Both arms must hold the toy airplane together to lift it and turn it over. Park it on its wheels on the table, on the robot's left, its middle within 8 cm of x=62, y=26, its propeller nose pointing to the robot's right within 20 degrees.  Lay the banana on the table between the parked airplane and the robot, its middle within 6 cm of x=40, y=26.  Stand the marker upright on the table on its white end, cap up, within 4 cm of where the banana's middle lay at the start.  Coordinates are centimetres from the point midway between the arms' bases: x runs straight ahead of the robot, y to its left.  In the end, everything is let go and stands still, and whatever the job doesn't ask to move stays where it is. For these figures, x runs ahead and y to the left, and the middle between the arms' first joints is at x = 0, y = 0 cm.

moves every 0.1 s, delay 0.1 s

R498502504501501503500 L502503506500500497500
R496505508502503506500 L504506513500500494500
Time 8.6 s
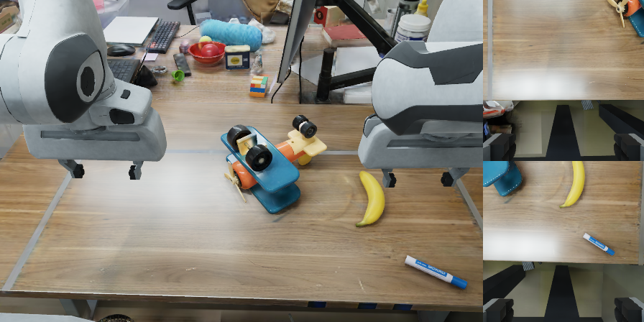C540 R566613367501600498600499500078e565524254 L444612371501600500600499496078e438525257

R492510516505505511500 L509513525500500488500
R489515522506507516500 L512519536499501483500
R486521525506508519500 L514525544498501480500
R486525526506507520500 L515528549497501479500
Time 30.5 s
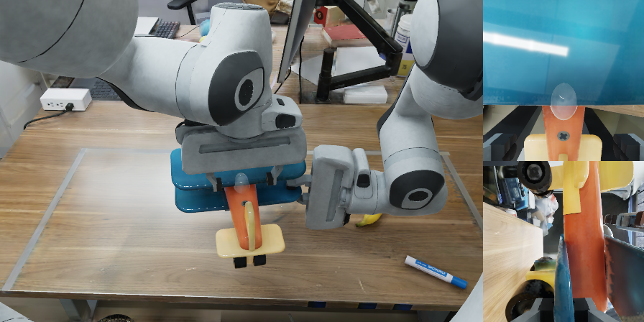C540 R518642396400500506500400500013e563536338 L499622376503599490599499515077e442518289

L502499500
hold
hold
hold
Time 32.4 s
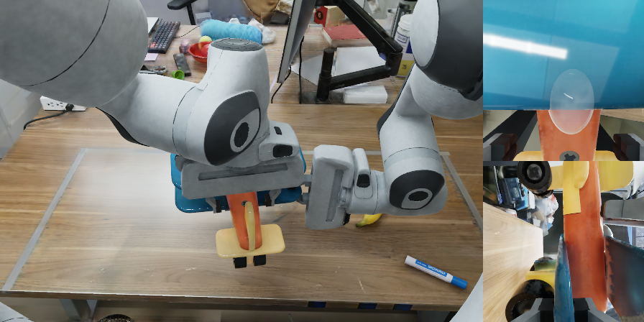C540 R518642396400500506500400500013e563536338 L498633374503600495599497514077e444518291

L504516502
L504513502
L503511502
L503508502
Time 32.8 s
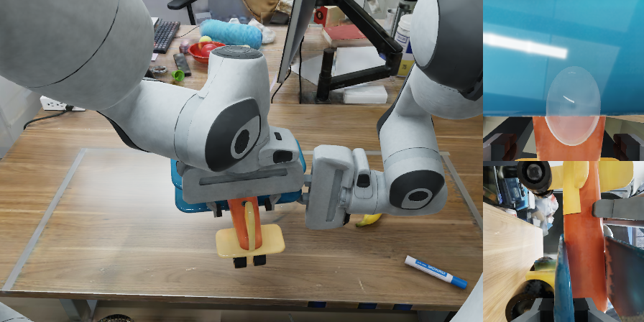C540 R518642396400500506500400500013e563536338 L498635374503600495599498514077e445518293

L503507502
L503507502
L503507502
L503506502
L503504502
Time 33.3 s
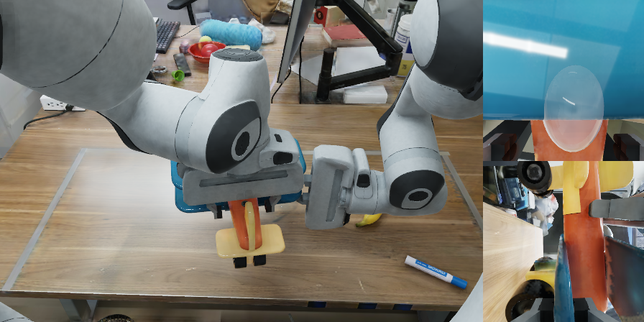C540 R518642396400500506500400500013e563536338 L498636374503600495599498515077e445518294

L503502503
L502499503
L502498503
L501498502
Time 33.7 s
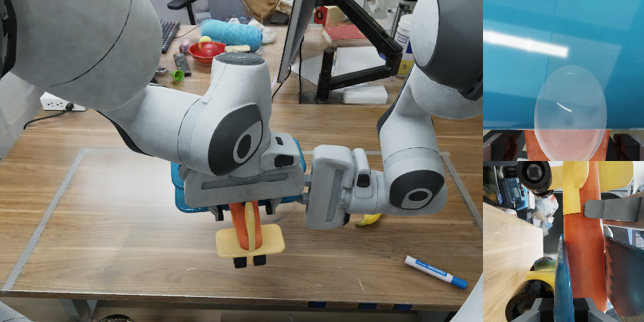C540 R518642396400500506500400500013e563536338 L499637374503600494599498515077e446518295

hold
hold
L499500499500500500460
L499500499500500500460
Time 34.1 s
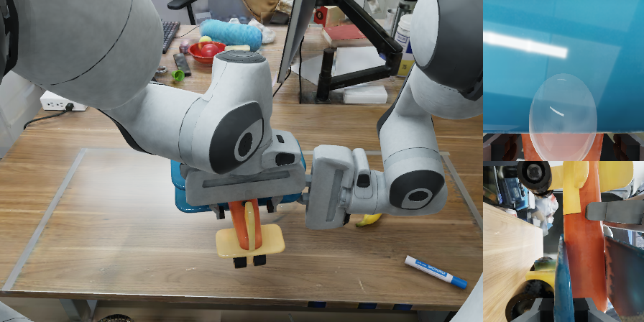C540 R518642396400500506500400500013e563536338 L499637375503600495599498515061e446518295

L499500499500500500460
L500499500501500500460
L500499500501500500460
L500499500501500500460
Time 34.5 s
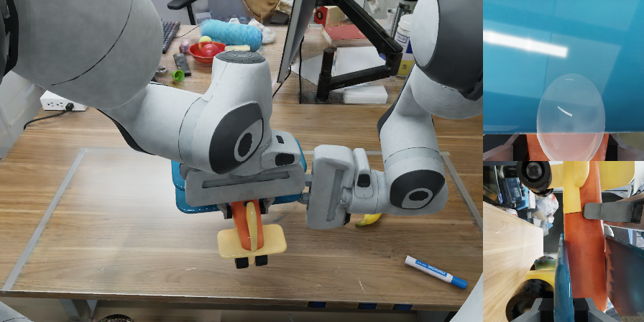C540 R519642396400501507499400500013e563536338 L499637374503600494599498515050e446518295

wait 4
R499499500500499501530 L500500500
R499499500500499501530 L500500501
R507500500500500501527
R517503500500500499505
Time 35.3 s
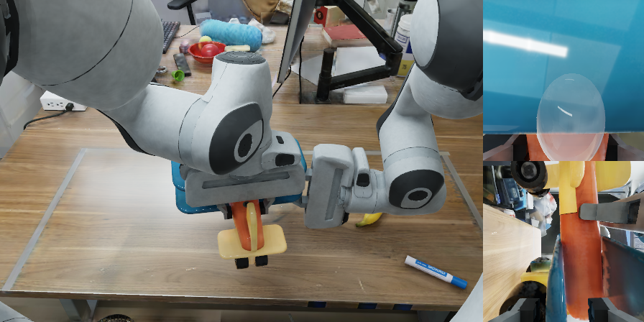C540 R518641396400499505501400500044e564536338 L499637374503600495599498516050e446518295

R528504500503498498500 L497499504500502500490
R537504501506495498500 L494500506500504500490
R537504504511491498500 L486500515500510499490
R533505505515487499500 L478501523501516499490
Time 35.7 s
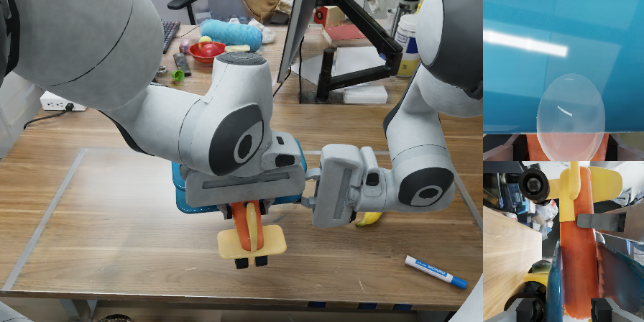C540 R523641395400500501500400496042e565536338 L499637374503600495599498514050e446518296

R527507507518484499536 L470501530501520499490
R523510508519482498536 L467502535500521499490
R522511509519481498521 L467502537500522499490
R522511510519481498500 L469502538500522499490
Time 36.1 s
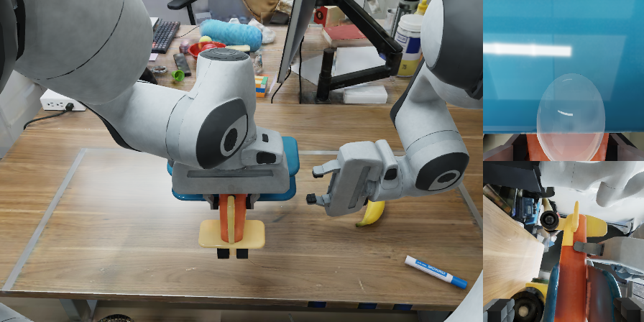C540 R531640395402504481501403476079e567539341 L491638382502600496600497494050e446518299

R523510511520481499500 L470502537500522499490
R524510512520482499500 L470503537500523499490
R524510513520482499500 L469503537500523499490
R524510513520481499500 L469503537501523499490
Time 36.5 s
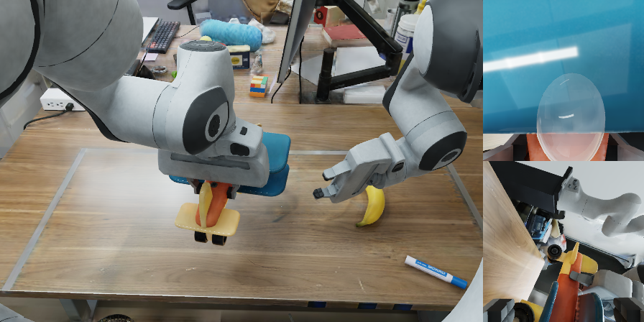C540 R536641396408511463506410457077e568542344 L483639391502600496596497472050e446519304

R524509514520481499500 L468503537501523499490
R523509514520481499500 L468503536501523499490
R523509515520481499500 L468503536500523499490
R522510515520481499500 L468503536500522500490
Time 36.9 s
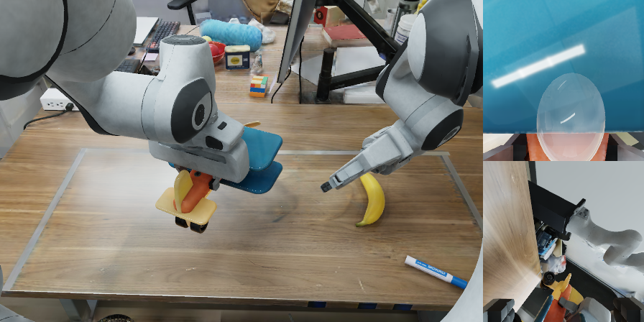C540 R541641398416520450514419443077e568544347 L476640399502600497589497454050e446520309

R520510515519481499500 L468504536500522500490
R519510515519480498500 L467504536500522499490
R517511515520480498500 L467504536500523499490
R517512515521480498500 L467504536500523499490
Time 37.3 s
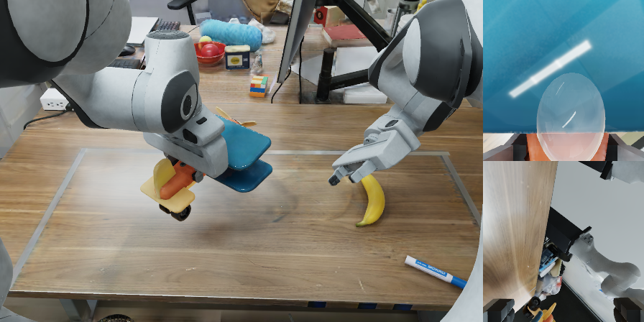C540 R547642401427532440525431433077e567546348 L468642408502600498577497436050e446522315

R517513516521480498500 L467505536500523499490
R517513516521481498500 L468505535500522499490
R517514516522481498500 L468506535500522499490
R517513516522481498500 L467506535500522498490
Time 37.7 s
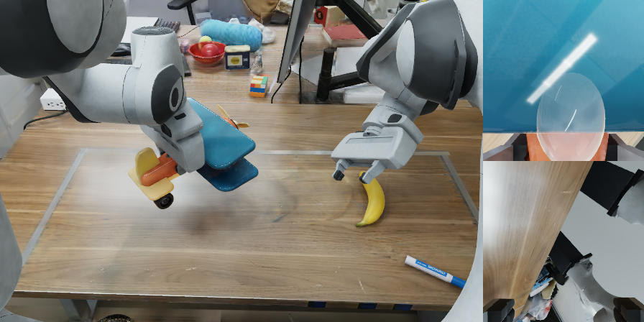C540 R553644404443548433541446426077e565546348 L459644418501600498559498419050e446525323

R517512516522481498500 L467506535500522498490
R517510515522481498500 L467507535500522498490
R517508514522481498500 L468508534500522498490
R517506513522481498500 L469508534500522497490
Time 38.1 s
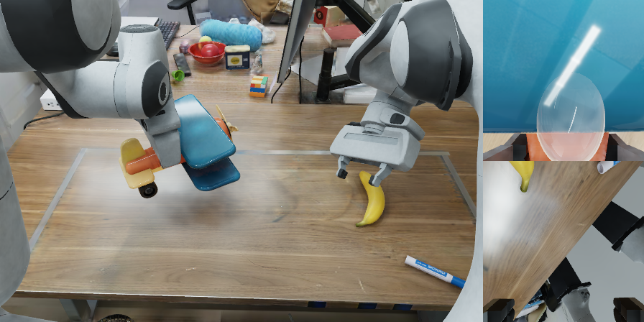C540 R558648408458562434555460427077e564546348 L450647427500600500540500408050e445529330

R517505512523481499500 L470509533499522497490
R517505509523481499500 L471510533499522497490
R517506507522481499500 L472512533499522496490
R517506505522481499500 L473513532499522496490
